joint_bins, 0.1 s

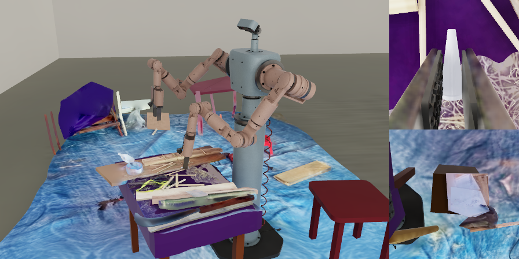R joints -52 64 90 -104 32 138 8, 435 -421 186, 5 0 -100, 1 -100 0, 82. L joints -113 -110 152 -84 -6 106 -42, 405 56 49, 14 -5 -99, -40 -91 -1, 10. Camera 942 1679 882, -32 -88 -34, -94 34 0

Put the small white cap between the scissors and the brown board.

128 128 128 128 128 128 128 254 124 128 122 132 131 120 124 0
